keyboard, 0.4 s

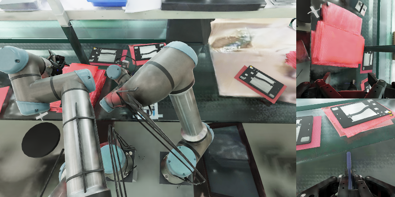R -137 908 699, 16 84 52, 96 0 -30, 10. L -379 589 465, 0 87 50, 0 -50 87, 88. Camera 930, -1 87 50, 100 1 0

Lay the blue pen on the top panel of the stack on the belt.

R> d5 r26 w11 x10
